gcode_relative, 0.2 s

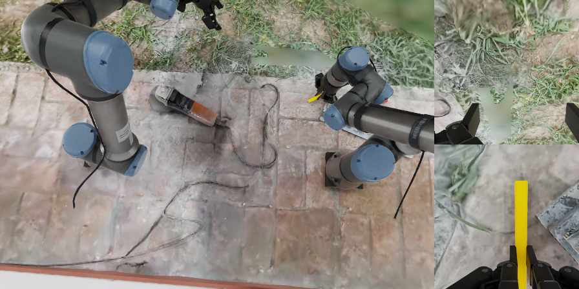R 299 -369 28, 0 0 -100, -87 -49 0, 12. L 530 58 153, 0 -50 -87, 100 0 0, 87. Camera -171 22 1122, 21 1 -98, 8 -100 1

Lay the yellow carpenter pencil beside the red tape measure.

T1 G91 G1 X0.2 Y0.2 Z9.7 A0.0 B0.0 C0.0 S0.0
T2 G91 G1 X0.0 Y0.0 Z0.0 A0.0 B0.0 C0.0 S87.6
